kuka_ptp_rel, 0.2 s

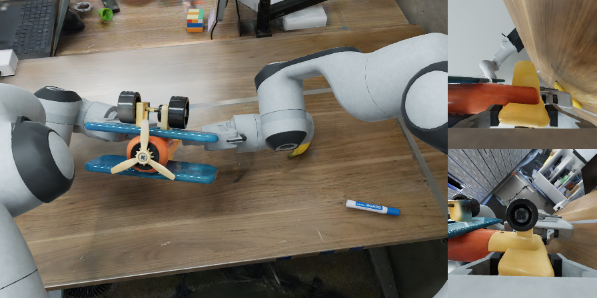R joints -23 50 38 -111 83 118 -63, 554 65 135, 2 100 0, 69 -2 -73, 57. L joints 16 59 -10 -80 -56 69 -41, 573 140 137, -46 -89 4, 59 -34 -73, 58. Camera 5 57 882, 56 -8 -82, -14 -99 0

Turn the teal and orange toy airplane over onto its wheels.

R: PTP_REL {A1 -0.24, A2 0.12, A3 1.35, A4 -1.82, A5 4.20, A6 0.33, A7 3.92}
R: GRIP(46.6)
L: PTP_REL {A1 0.90, A2 -1.00, A3 0.61, A4 -2.07, A5 -0.74, A6 -1.08, A7 -6.83}
L: GRIP(47.1)
